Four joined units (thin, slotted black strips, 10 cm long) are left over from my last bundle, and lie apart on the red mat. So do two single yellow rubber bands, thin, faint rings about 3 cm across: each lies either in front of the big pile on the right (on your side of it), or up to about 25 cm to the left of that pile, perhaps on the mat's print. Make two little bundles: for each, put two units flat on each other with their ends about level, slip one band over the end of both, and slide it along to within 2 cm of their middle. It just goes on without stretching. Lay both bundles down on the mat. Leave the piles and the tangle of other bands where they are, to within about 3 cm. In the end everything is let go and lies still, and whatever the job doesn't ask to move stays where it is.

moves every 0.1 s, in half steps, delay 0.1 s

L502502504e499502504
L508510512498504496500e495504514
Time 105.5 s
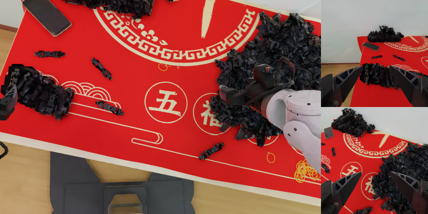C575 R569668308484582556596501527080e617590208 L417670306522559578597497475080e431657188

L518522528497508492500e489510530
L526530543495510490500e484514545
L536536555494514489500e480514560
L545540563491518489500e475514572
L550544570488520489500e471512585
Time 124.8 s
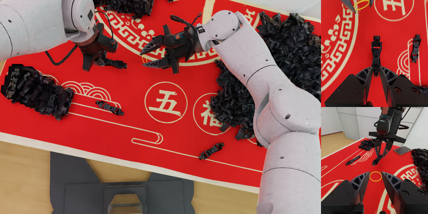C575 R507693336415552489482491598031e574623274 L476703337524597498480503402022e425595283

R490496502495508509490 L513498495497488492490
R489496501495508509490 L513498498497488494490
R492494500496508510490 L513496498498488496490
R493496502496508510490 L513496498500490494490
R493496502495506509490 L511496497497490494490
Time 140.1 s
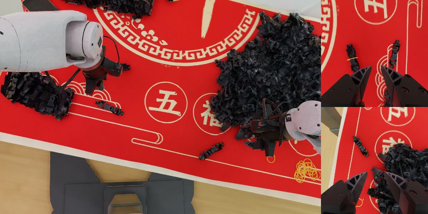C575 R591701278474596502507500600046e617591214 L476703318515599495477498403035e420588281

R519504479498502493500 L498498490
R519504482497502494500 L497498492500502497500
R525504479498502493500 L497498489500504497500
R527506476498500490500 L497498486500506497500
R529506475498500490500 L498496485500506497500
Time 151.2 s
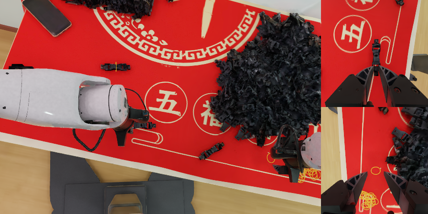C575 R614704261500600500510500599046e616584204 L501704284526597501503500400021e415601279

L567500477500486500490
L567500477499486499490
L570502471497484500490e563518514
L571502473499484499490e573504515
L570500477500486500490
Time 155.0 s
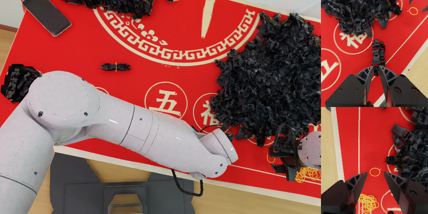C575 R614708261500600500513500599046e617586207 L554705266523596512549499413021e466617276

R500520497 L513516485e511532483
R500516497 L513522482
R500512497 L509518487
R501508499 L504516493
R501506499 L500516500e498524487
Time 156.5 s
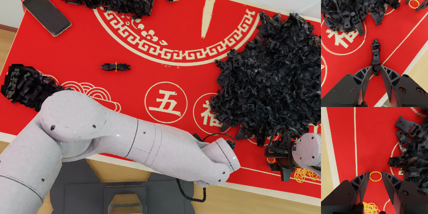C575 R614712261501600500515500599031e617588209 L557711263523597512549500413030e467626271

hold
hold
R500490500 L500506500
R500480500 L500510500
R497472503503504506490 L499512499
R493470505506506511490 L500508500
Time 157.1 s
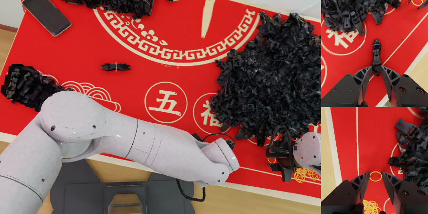C575 R613709261499600500515500599031e617586208 L557712263523596513549500413030e467627271

R496470502508506512490 L501506499
R489474501508506512490 L501506499500500500478e498514490
R485476502508508512490 L501506496500500500478e498516490
R482480502508506512490 L500504497497498500488
R480484501508506512490 L499504499499498501488
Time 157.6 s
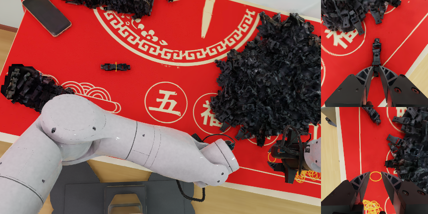C575 R610703261487599507521496598031e616583202 L557712263523596513549500413021e467628270

R474486498506508514490 L499504499499498501488
R474488498506508514490 L499504499
R476490500508508512490 L499504499
R474492498506508514490 L499504499
R473492497506506514490 L499504499
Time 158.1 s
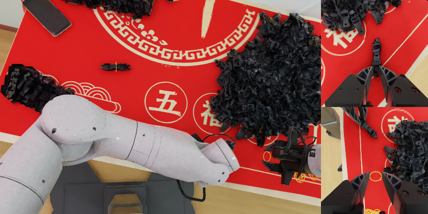C575 R603701261475596514528493596031e614581198 L557713263523596513549500413021e467629270

R474492498508506512490 L499494499
R472492498506508514490 L499486499500502500490
R474494498505508513490 L500480500
R474494498506506514490 L499478504498512496490
R472494498506506514490 L497476506498520493490
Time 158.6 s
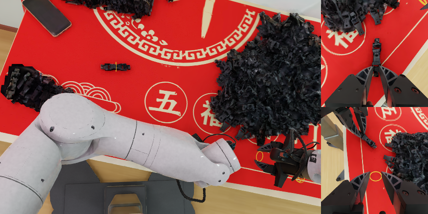C575 R596699262465591522534491594031e614580196 L557710262524596511545499411021e466627271

R474494498505508513490 L494478513501520493490
R473492500506508514490 L492480515501522493490
R473492500508506515490 L491482516501524493490
R474494498508506512490 L488484519501522493490e480452528
R474494498506508511490 L485488519500522494490e483444530
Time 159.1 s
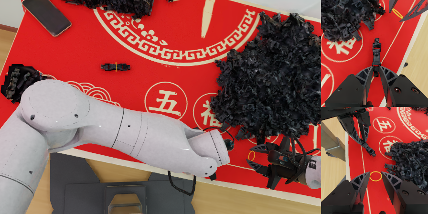C575 R589697262456585529541490591031e613579194 L555705263533594503526494404021e459622276

R470494497506508514490 L483490528503524494490
R472494498506506514490 L483492525503522494490
R474494498506506514490 L481494521501522496490
R473492500506508514490 L484496521501522496490e491446519
R474494498506508514490 L484496523503520494490e495444517
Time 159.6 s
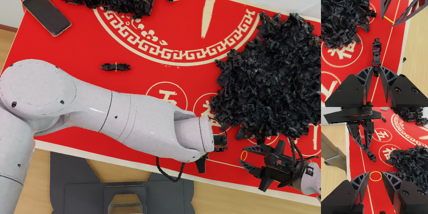C575 R582695262448577537548490587031e613580194 L552704267538592495505492400021e455612281

R472494498506506514490 L483496528503522494490
R472494498506506514490 L483498522501524493490
R470494500506506514490 L483500525503522494490
R472494498505508515490 L483500525501522496490
R470494500505508515490 L483498525501522496490
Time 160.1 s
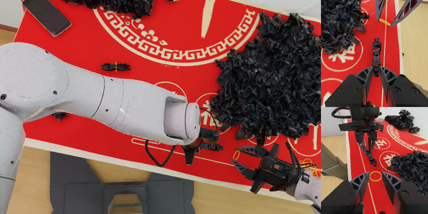C575 R574694262441566546555492583031e613581194 L548703271542589486481493402021e453602284

R472494498506506514490 L481500526503520494490
R470494500506506514490 L484500523501520493490
R470494500506508514490 L484500523500522494490
R470494500506506514490 L484500523501522496490
R472496498505506513490 L484500523503520494490
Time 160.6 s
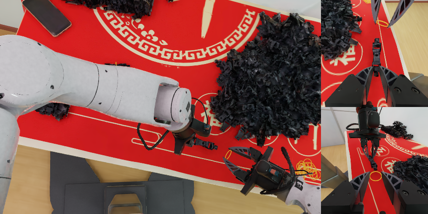C575 R567692262436556553561493579031e614583196 L544703275544587477462495408021e452599284

R476498500505506513490 L487498518501518496490
R476496500505504513490 L488500519501516496490
R482498499503504508490 L491500519501514496490
R485500502503504508490 L491500513500514497490
R483498504503504508490 L492498512500514497490
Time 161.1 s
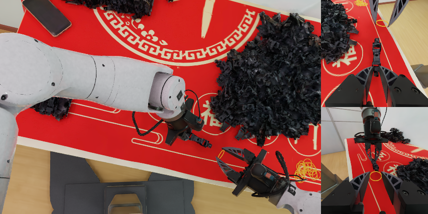C575 R562691263434548558564496577031e615585198 L542703278544585470450496414021e452598284

R486500503505504507490 L495498512501512496490
R487500502503502506490 L495498512501510496490
R487502499502502507490 L495498509501510499490
R490500502503504506490 L495498509501508499490
R492502500 L497498506501506499490
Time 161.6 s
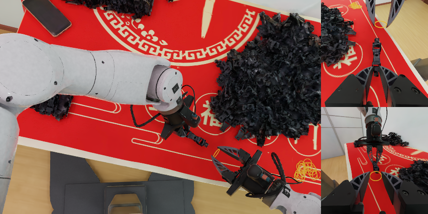C575 R559691264433542561567497575031e616588201 L540703280543584466442498419021e452597284

R492500503502500504490 L499498504501506499490
R492500506502500504490 L501498501500508497490
R495502506502502504490e501512501 L504496501500508497490
R494502503502504504490e500512500 L504498498500506500490
R494502503502502504490 L504498496499508499490
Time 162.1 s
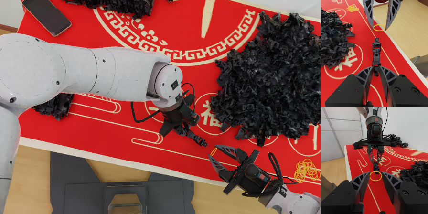C575 R557691265433539563568498573031e616590203 L540702280543583464437498422021e453597284

R492502503502502504490 L504498496500508497490
R493502505503502506490 L504500498501506499490
R492504503 L504498496500508497490
R493504505502502504490 L504498496500508497490
R494502503 L503500497500506500490
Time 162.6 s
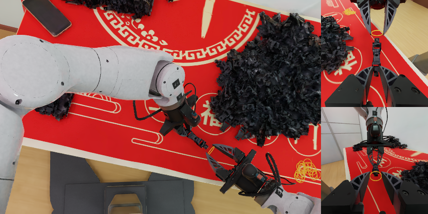C575 R556691266433535565569500572031e617592206 L541701280542582461432500427021e454598284

R497502500e500506497 L503500497
Re500504492
hold
hold
hold
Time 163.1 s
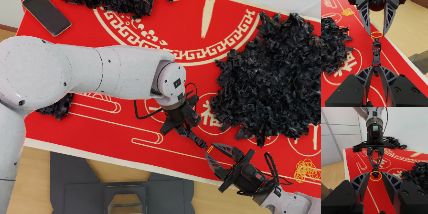C575 R555691266432535565569500572031e617593206 L541701279541582460431500428021e455598284

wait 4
L503494497
L506490497
L512486490
L519486485
L519488485
L515488489
L511490491
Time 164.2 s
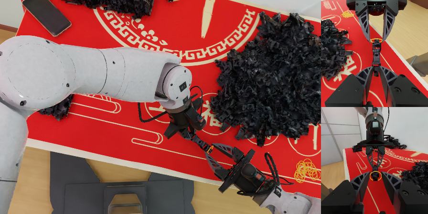C575 R555691266432535565569500572031e617593206 L544699276541582460431499428021e457597284

L511490491
L515490487
L519488485e500506500
L514490488e497508500
L512492487
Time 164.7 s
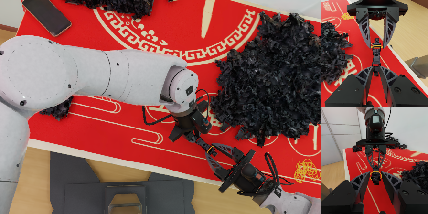C575 R555692266432535565569500572031e617593206 L548697274541582460431500428021e458597283

L509494490
L512492490
L511492488
L509494490
L510494492
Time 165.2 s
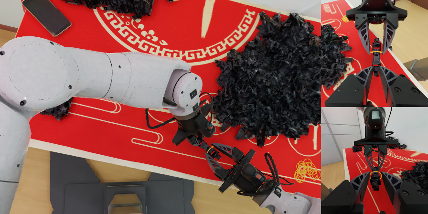C575 R555692266432535565569500572031e617593206 L549697271541582460431499428021e458597283

L510492492
L508492494e494508500
L506494497e494508500
L503498497
hold
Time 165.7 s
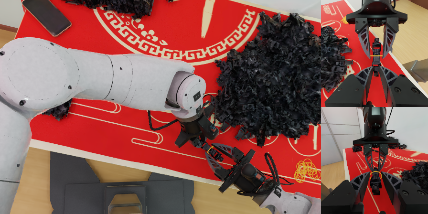C575 R555692266432535565569500572031e617593206 L551696270541582460431500428021e458598283

hold
hold
R500500500500500500516
R500500500500500500516
R500500500500500500512
hold
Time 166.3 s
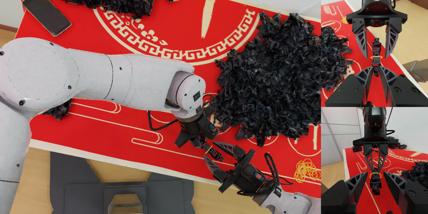C575 R555692266432535565569500572046e617593206 L551696270541582460431500428021e458598283

hold
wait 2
L493506507
L487514515
L485514516
L484516515506500505490
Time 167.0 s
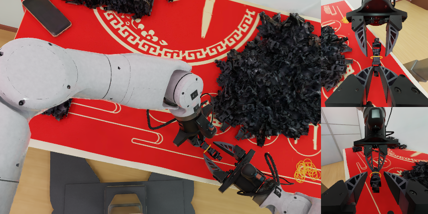C575 R555692266432535565569500572046e617593206 L549697272541582461431500428021e458598283

L481516518510500509490
L480518519513500512490
L484514518512502511490
L484514515510502512490
Re498504485 L482516519512502514490e507500498
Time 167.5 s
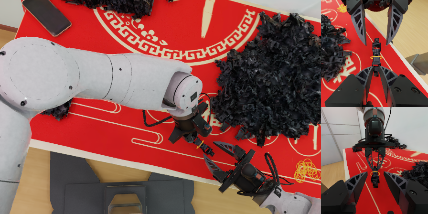C575 R555692266432535565569500572046e617593206 L545701276534588467431499427021e458597283

Re498506485 L480516522515502513490e504502498
L487514515510500509490
L486514512510500509490
L484516518513500512490
L481516521515502513490
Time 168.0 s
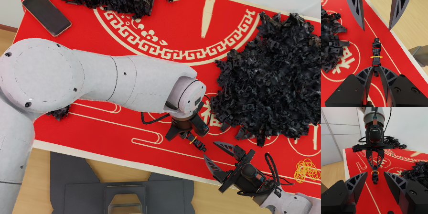C575 R555691266432534565569500572046e617593204 L540705280524594477431500427021e460597283

L484514518513502512490
Re498506482 L492516512507502507490
Re496506480 L498520509e499524499
L497520503e493530499
L500516497
